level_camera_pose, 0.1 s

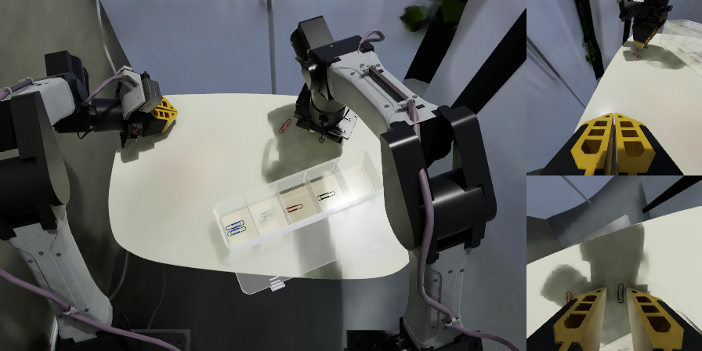R 96 840 381, 2 100 6, 91 1 -41, 25. L -176 831 407, 87 43 22, 25 -1 -97, 0. Camera 853, -1 94 33, 100 1 0
R524710345502600506591501459025 L456708352587543522525499403000

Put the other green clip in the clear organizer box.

R525712343503600503591499459000 L456708352588543522525499403000
